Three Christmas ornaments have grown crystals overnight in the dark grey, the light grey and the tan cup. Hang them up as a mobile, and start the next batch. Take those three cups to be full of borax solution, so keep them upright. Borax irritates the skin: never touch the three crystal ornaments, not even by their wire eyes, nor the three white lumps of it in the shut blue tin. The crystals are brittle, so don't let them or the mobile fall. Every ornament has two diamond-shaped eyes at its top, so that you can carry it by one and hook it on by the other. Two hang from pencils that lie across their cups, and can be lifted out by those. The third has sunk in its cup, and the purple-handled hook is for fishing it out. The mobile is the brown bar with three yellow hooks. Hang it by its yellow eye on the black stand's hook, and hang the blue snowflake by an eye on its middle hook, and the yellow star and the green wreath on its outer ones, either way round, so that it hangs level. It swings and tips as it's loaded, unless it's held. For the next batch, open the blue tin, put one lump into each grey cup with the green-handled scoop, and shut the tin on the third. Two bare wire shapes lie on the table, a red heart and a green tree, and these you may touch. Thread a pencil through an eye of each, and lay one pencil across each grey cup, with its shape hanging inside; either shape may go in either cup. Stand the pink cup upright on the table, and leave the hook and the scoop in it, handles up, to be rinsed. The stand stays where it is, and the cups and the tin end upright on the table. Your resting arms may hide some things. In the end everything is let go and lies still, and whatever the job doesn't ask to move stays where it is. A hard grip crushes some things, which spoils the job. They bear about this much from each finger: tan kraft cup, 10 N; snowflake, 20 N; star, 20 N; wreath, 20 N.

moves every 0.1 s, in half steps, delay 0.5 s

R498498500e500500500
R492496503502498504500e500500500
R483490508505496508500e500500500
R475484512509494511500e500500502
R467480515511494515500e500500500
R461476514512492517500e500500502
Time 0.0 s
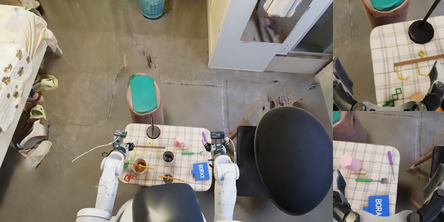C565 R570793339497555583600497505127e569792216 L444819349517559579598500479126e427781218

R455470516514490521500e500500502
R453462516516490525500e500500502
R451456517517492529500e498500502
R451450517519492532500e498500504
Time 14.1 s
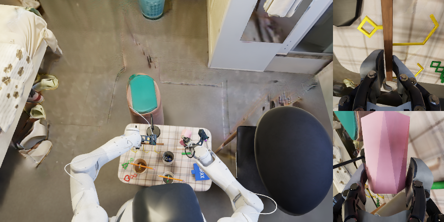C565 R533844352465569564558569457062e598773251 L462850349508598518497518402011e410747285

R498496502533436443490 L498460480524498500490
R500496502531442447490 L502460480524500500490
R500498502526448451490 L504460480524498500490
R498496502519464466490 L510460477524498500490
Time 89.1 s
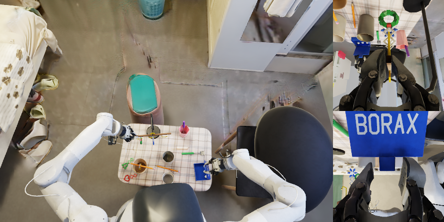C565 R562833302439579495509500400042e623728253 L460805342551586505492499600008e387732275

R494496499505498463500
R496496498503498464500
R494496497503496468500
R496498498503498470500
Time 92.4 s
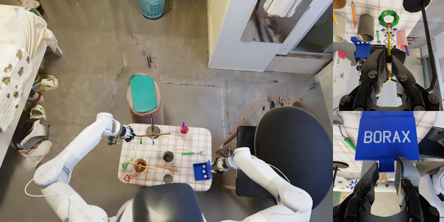C565 R572832303454589496510501401024e625725249 L460805342551586505492499600008e387732275

R518504502499500510490
R510504501498500504519
R504502500498500500519
R502500500500500500516
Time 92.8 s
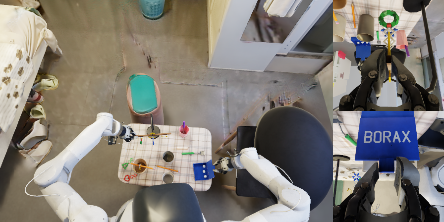C565 R575832303443582495509501400024e625726250 L460805342551586505492499600008e387732275

R502502500
hold
hold
hold
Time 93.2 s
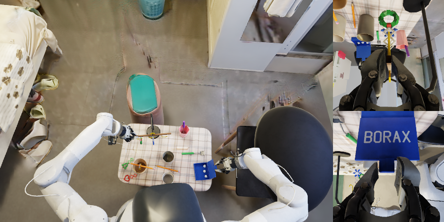C565 R577833303438578494510501400032e624726252 L460805342551586505492499600008e387732275

hold
hold
hold
hold
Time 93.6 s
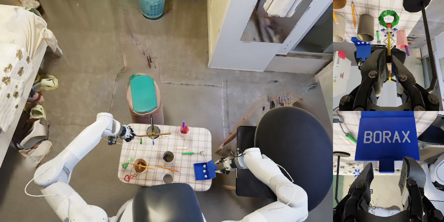C565 R577833303438578494510501400042e624726252 L460805342551586505492499600008e387732275

R496490500
R494480501
R478470500
R466462501502500496500
R452468500503498488500
R442476501504496482500e497470508
R440490500504494474500e487466529
R448502501505492465500
R450508503505490465500
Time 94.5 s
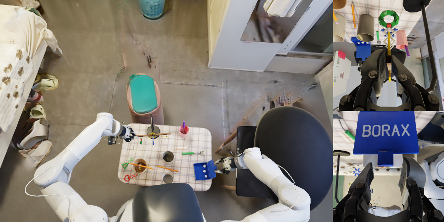C565 R575829303439579495509500400042e625725251 L460805342551586505492499600008e387732275

R450510507503492466500
R449516517505492465500
R448520521505492465500
R448526527503492466500
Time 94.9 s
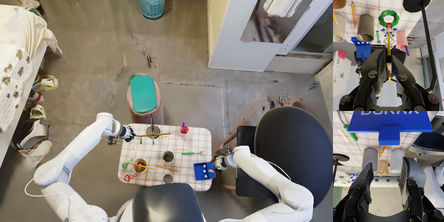C565 R566827304454589496510501401042e623720253 L460805342551586505492499600008e387732275

R449530535505492463500
R452534545505494465500
R454536544503494470500
R469526535504496478500e431534537
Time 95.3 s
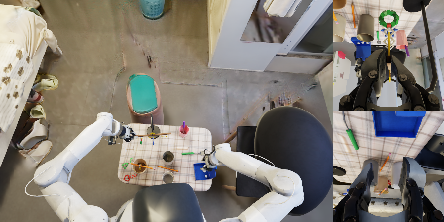C565 R557830307479598498514501401042e614716267 L460805342551586505492499600008e387732275

R469528533504498478496e432540528
R466538539504498474500
R465532533502496480500
R477530528502498480500
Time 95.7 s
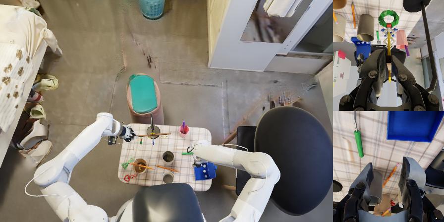C565 R548836315505600501518500402042e595718283 L460805342551586505492499600008e387732275

R483530528504500478500
R478530520502498480500e438556500
R487522515500498484500e461548494
R489520509501500488500
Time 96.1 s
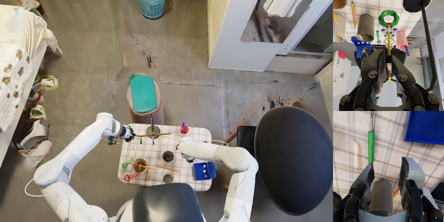C565 R542843323522597504520499402039e578726290 L460805342551586505492499600008e387732275

R491518507501500488500
R492516505501500488500
R496514504501500490500
R496514504501500490500e477530490
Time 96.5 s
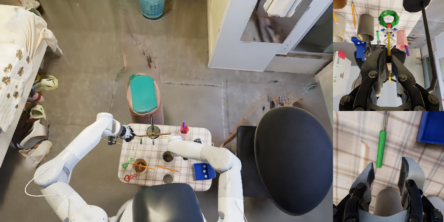C565 R539848328537593506521498402039e565735292 L460805342551586505492499600008e387732275

R498508504501500494500e485526491
R494512499499500494500
R496512502501498490500
R496510500501498494500
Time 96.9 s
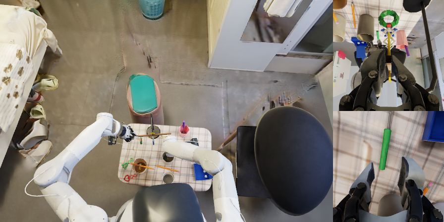C565 R537851330544589507521498402039e558741290 L460805342551586505492499600008e387732275

hold
hold
hold
hold
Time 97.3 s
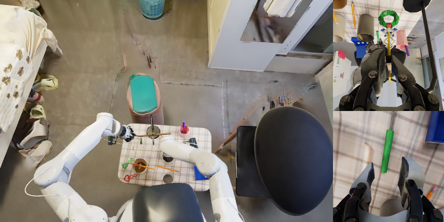C565 R537853331549587508521497402039e554746289 L460805342551586505492499600008e387732275

R506510503
R511520505
R512524503498502498500
R506516499
R504512500
R504512500
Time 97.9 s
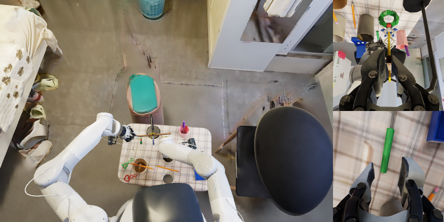C565 R537855331551586509522497402039e551748288 L460805342551586505492499600008e387732275

R506514499
R506514499
R506514499
R504510500
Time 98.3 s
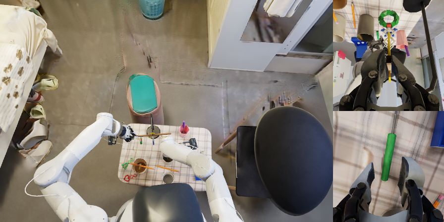C565 R539858332552585508521497402039e550751286 L460805342551586505492499600008e387732275

R500506498500500500485
R498502498500500502485
R498500498500498502491
hold
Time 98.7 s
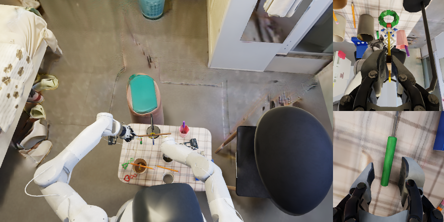C565 R541861332552585508521497402039e549752285 L460805342551586505492499600008e387732275

hold
hold
hold
R498500500500500500487
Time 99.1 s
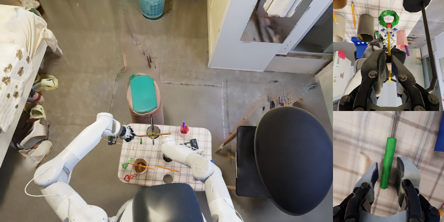C565 R541862332551586508521497402025e549753285 L460805342551586505492499600008e387732275

R500500500500500500487
R500500500500500500492
hold
hold
hold
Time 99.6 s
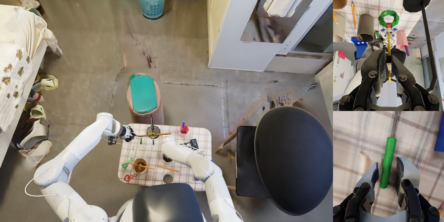C565 R541862332551586508521497402023e549753285 L460805342551586505492499600008e387732275

R500500500500500500487
R500500500500500500487
R500500500500500500488
hold
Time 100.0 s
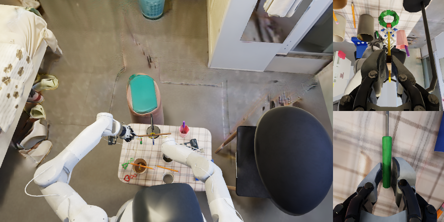C565 R541862332551586508521497402013e549753285 L460805342551586505492499600008e387732275

hold
hold
hold
hold
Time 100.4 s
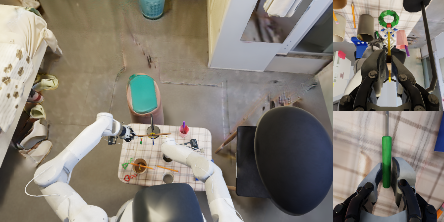C565 R541862332551586508521497402013e550752285 L460805342551586505492499600008e387732275

hold
R500490500
R500478500
R497458492499502508490
R492446483497502514490
R489438469494502523490
R482438454493502531490
R486442441493502537490e620450495
R486446433496504539490e625464478
R488458431495506537490
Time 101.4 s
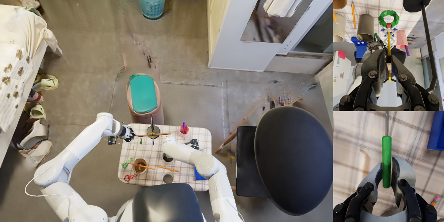C565 R541856330548587507520497402013e556747288 L460805342551586505492499600008e387732275

R486468441497504532490
R494476454498502524490
R494486462498502520490
R493492469498504516490
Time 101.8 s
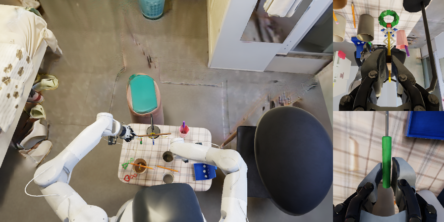C565 R538845320528596502519497402013e576736289 L460805342551586505492499600008e387732275

R495496472499504512490
R496496478501502510490
R496496482499502508490
R497498486499500506490
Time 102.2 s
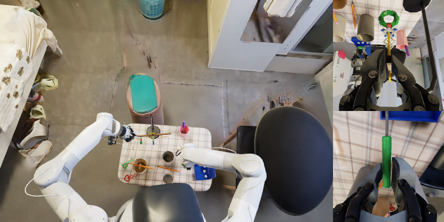C565 R536840309507600499516498401013e593732284 L460805342551586505492499600008e387732275

R499500488501500506490e519510484
R499500486501502506490e519512484
R496500482499502508490
R495500488499502506490
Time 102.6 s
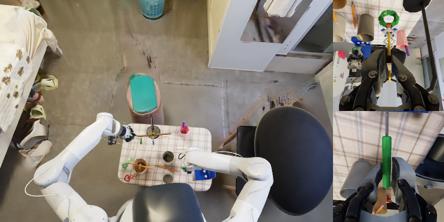C565 R535839304498600499514499401013e599732280 L460805342551586505492499600008e387732275

R499500494
hold
hold
hold
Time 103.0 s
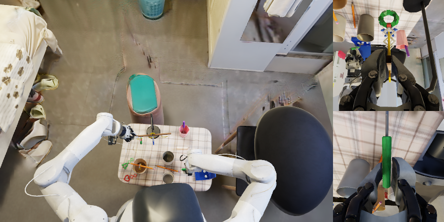C565 R535839301494600498514499401013e602733278 L460805342551586505492499600008e387732275

R500504500
R502510500
R508522501
R512530501
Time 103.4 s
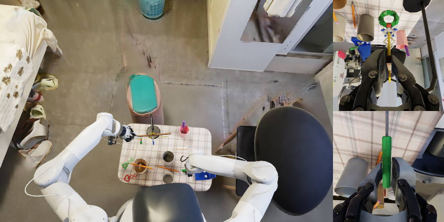C565 R535839300492600498513499401013e604733277 L460805342551586505492499600008e387732275

R516532499
R516532499
R520524500
R522518500
R524512502
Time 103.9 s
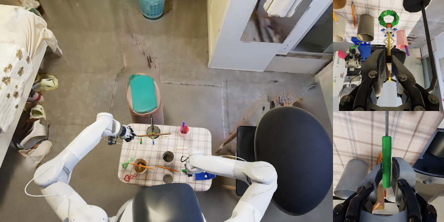C565 R536842300492600498513499401013e604734276 L460805342551586505492499600008e387732275

R524510500
R526508502500500496490
R526506502
R524504502
